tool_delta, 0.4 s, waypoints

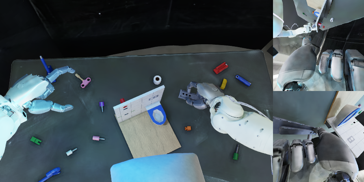R 217 974 324, -50 86 12, -30 -3 -95, 18, tips -39 -83 195, -37 -107 195, -20 -77 98, -1 -80 91, 17 -86 81. L -210 703 248, 71 69 14, 2 -23 97, 95, tips -62 47 198, -65 158 196, -20 75 101, 1 78 94, 18 84 83. Camera 1037, 0 94 33, 100 0 0

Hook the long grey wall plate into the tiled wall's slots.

R452597484463469524482i500500500 L500500500500500500500
